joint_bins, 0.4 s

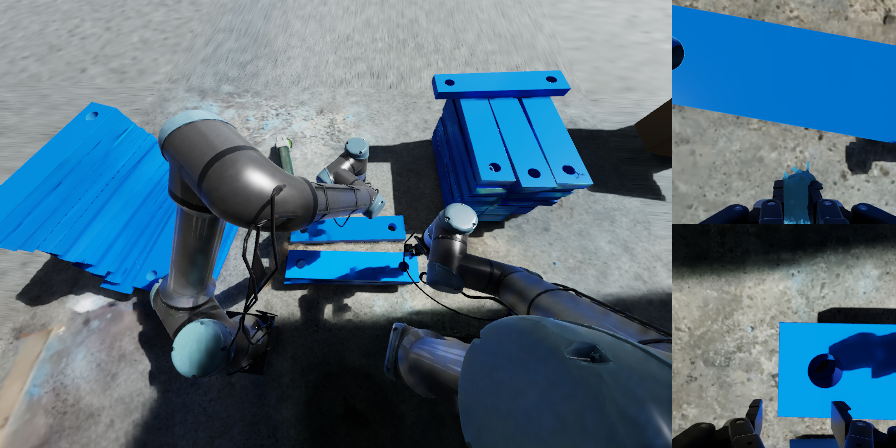R joints 78 -89 149 -150 -90 -16, 322 -240 192, 0 0 -100, -7 100 0, 56. L joints 51 -47 97 -140 -90 -56, 580 1 117, 0 0 -100, -29 96 0, 21. Camera 84 -10 968, 40 9 -91, 10 -99 -5

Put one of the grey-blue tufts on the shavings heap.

128 128 128 128 128 128 164 143 151 93 140 128 145 31
